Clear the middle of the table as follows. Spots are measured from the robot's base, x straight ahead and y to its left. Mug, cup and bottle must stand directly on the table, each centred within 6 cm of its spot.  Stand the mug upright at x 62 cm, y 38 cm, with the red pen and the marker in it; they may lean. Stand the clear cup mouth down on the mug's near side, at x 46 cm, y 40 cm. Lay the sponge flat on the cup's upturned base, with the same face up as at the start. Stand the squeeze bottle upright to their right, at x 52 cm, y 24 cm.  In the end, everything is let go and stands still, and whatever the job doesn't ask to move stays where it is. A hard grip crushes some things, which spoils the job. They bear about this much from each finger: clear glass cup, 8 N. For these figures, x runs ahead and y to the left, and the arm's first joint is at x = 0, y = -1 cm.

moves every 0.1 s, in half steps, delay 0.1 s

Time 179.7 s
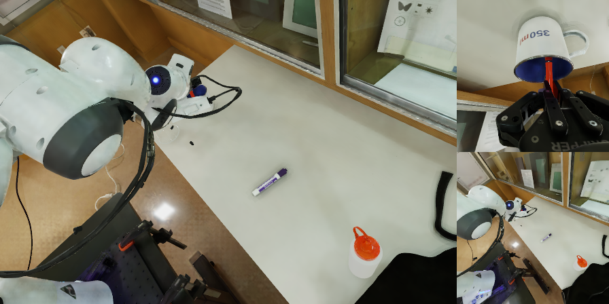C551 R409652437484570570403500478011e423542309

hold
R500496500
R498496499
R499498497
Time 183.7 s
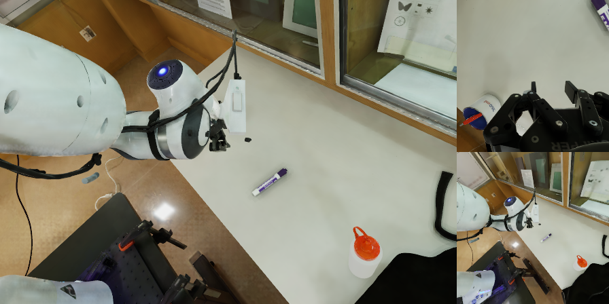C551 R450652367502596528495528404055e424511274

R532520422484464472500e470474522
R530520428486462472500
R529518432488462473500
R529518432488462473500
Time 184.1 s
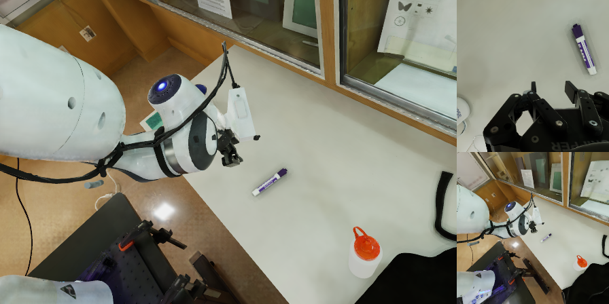C551 R456656356511597521517519403055e422509276

R530520434488464473500
R530522436489466475500
R531524443489468475500
R534528448491470476500
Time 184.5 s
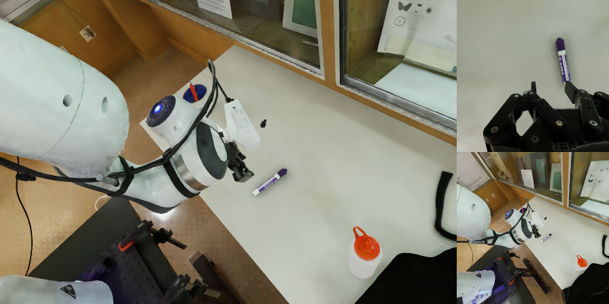C551 R461661344521596518539508408055e420509280

R525520470495480484500
R518532485499486489500
R513544494500490494500
R511552493499492496500
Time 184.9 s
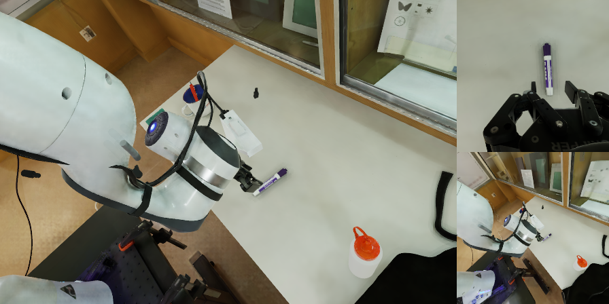C551 R465663339528594517550501413055e421510282

R510548495
R508544503
R504540506
R504536508502502501500
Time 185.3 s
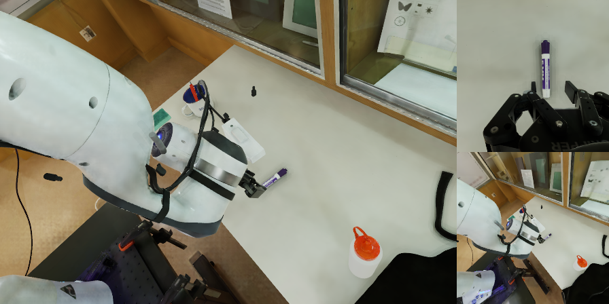C551 R466668337529594517553499415055e424513282

R502534507
R502534507
R502532507
R502532507
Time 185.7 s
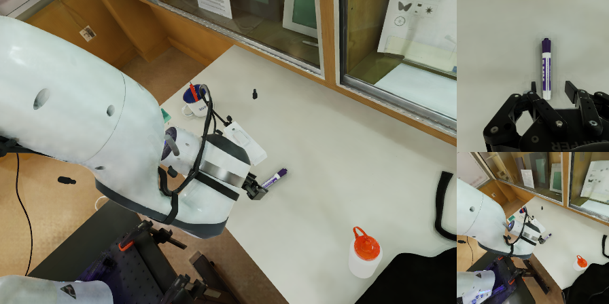C551 R466671337529594517553498415055e426516282

R501528509
R499522508
R499516508
R500512506
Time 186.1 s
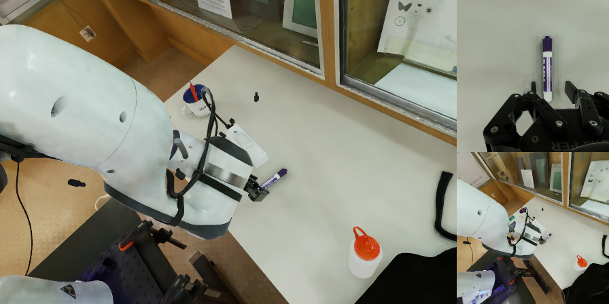C551 R466673337529594517553499415055e427518282

R500512506
R500512506
R501510504
R499508502
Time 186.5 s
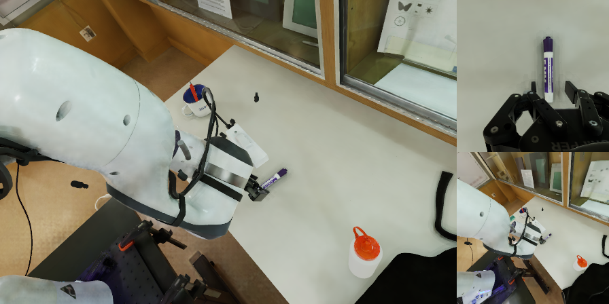C551 R466674338529594517552499415055e428519281

R499504502
hold
hold
hold
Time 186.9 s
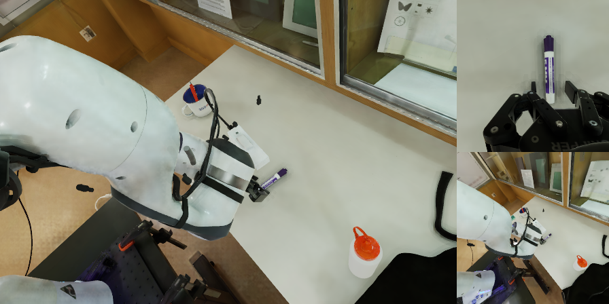C551 R466675338529594518552500414055e429520281

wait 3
R499498497501500498460
R499498497501500498460
R497498497500500500460
R495498496500502500460
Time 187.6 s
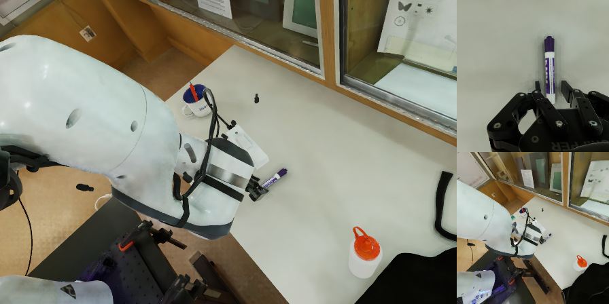C551 R466675338529594518552500414032e429520281

R495498496500502500468
R495498496500502500478
R493498496500500500485
R494498494499500502485
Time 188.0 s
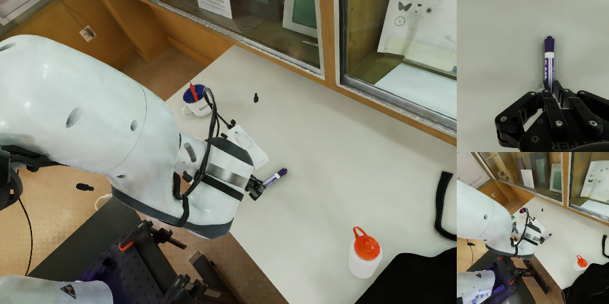C551 R466675338530594518551500414015e429519281

R494470494499500502485
R493442496
R486412510502508507490
R479388525504514512490
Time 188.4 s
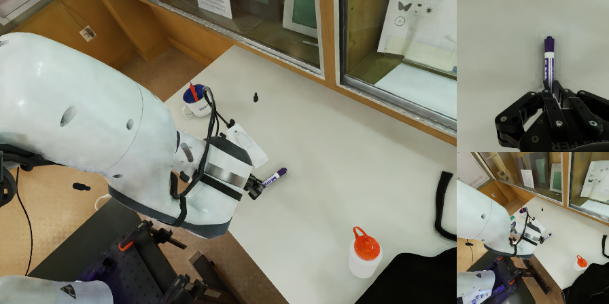C551 R466672339529594518549501413015e426516281

R472390539505520516490
R465400549507524517490
R460416552508526520490
R457430547510528522490
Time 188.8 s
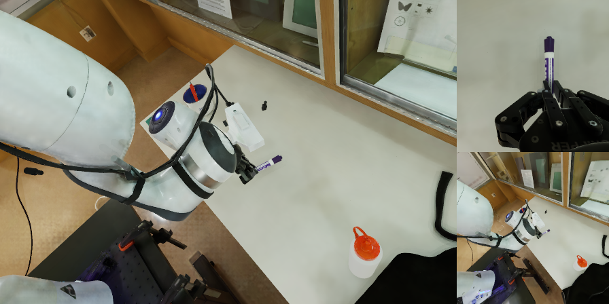C551 R462659347522596518537509407015e419508281

R462440540510528522490
R467446536508528521490
R471450537508528521490
R472450541508528521490
